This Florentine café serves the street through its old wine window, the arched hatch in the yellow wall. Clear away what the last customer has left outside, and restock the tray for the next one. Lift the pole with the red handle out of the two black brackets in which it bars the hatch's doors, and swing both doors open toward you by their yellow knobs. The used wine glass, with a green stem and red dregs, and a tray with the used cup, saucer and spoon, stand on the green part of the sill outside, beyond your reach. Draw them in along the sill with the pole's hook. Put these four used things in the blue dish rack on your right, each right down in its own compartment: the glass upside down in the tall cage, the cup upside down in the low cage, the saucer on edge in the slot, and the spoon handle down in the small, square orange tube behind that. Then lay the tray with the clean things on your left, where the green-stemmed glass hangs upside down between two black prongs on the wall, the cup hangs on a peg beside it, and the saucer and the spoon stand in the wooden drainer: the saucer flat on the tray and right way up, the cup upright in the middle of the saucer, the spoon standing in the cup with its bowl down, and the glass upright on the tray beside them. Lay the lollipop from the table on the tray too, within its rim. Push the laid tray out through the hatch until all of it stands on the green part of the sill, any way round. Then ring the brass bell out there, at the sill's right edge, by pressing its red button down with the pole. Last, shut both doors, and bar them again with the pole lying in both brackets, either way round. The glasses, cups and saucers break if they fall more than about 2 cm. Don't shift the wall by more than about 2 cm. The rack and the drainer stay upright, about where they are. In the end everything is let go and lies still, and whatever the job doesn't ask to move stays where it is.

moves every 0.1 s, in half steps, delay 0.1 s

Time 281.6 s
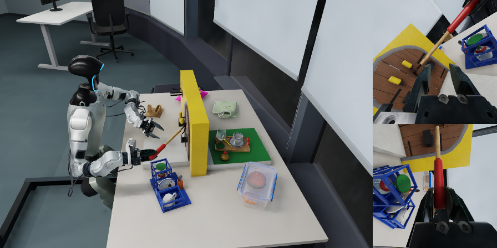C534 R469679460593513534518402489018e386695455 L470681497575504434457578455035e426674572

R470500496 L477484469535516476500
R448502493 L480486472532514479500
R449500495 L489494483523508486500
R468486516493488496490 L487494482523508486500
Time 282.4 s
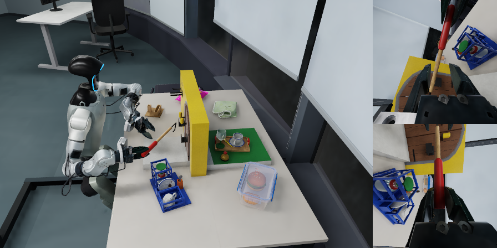C534 R460677462591513540516401496018e382693454 L462676488565510424472595488035e432662566

R507492521492488500490 L500492492510502493500
R507496518493490501490 L501494493507502493500
R507498515494492503490 L501494496507502493500
R507498513494492503490 L501494496507502493500
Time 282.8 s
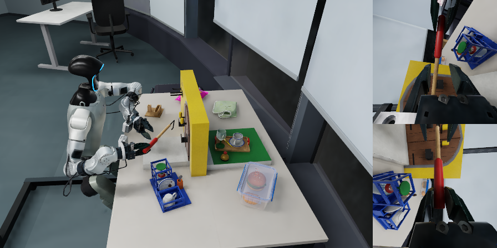C534 R462674466588514545515401502018e384692452 L461675486563511423476597495035e432660565

R507498513494492503490 L501494493507502493500
R507500510496494501490 L504496496506500494500
R504502504497496503490 L506498500
R501504501e497490492 L509498503
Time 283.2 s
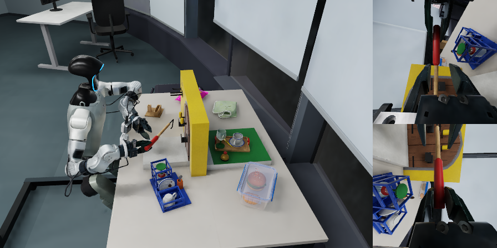C534 R463673468586515548515401504018e386691451 L460675485561512422479598499035e432658564

R501504499 L509498503
L509496503
L509496503
L509496503
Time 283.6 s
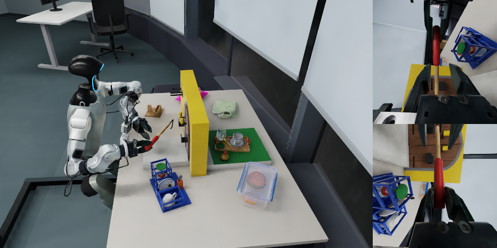C534 R463674468586516548515401505018e386690450 L460675485562512422479598499035e432658564

L507496501
L506498503
hold
hold
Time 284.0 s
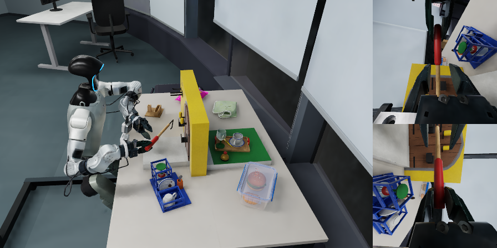C534 R463674468586516548516401505018e386690450 L461674485562512423480598499035e433658564

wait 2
L514500491501496504500
L527498484501494507500
L530500481500494508500
L525502483501496507500
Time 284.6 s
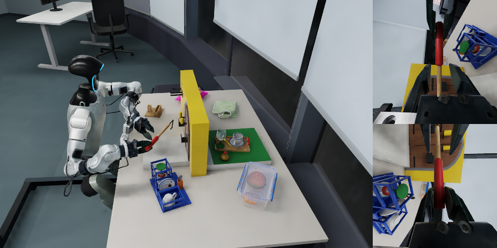C534 R463674468586516548516401505018e386690450 L464674483564513424478597498035e433658562

L517502483
L513502484
L507502490
L507500490
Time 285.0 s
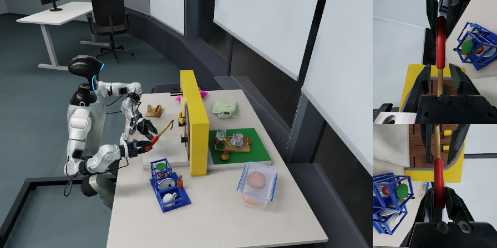C534 R463674468586517548516401505018e386690450 L467674481564515425476597498035e433658559

L508500489
L510500484
L508500486
L506500491500500497465
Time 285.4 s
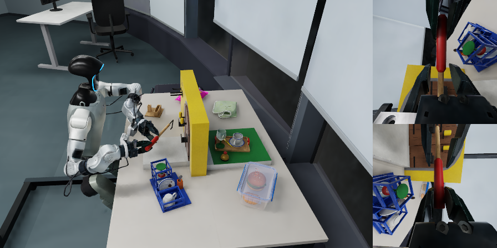C534 R463674468586517548516401505018e386690450 L468675479564515425475597498035e433658558

L501500496500500497465
L499498499501500499478
L499498499499500499482
L499498499500500500482
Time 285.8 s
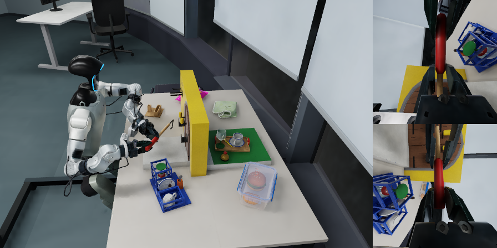C534 R463674468586516548516401504018e386690450 L469675479565515425475597498019e433658557

L499496499499500499482
L499498499
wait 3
R499500501500500500516
R499500501500500500516
